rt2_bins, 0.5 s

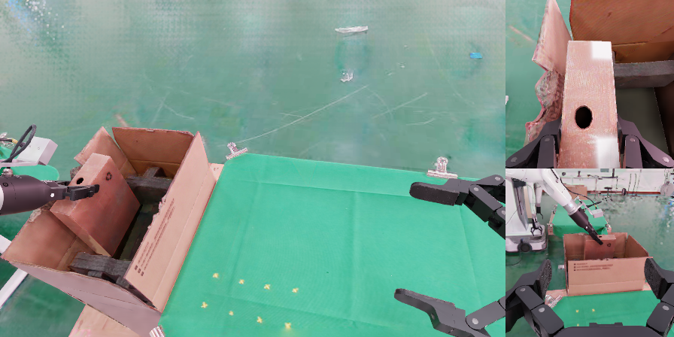R 372 -39 479, 18 98 -9, 98 -17 6, 96. L 558 602 184, 64 6 -76, -2 -100 -9, 49. Camera 226 26 739, 60 24 -76, 22 -97 -13

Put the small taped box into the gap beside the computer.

0 128 128 128 128 128 128 0 128 128 108 130 129 128 241
